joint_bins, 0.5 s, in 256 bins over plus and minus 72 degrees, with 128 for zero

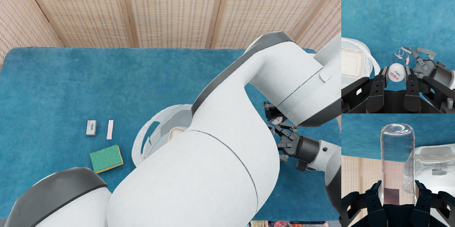R joints -6 37 -31 -129 84 82 -29, 471 -309 102, 39 90 -21, -92 40 0, 53. L joints -52 34 4 -78 -2 113 -97, 477 -296 245, 2 -1 -100, 7 -100 1, 28. Camera 217 -9 848, 38 2 -92, 7 -100 1

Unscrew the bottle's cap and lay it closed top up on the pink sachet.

128 128 128 128 128 128 128 254 132 110 131 99 127 139 135 1
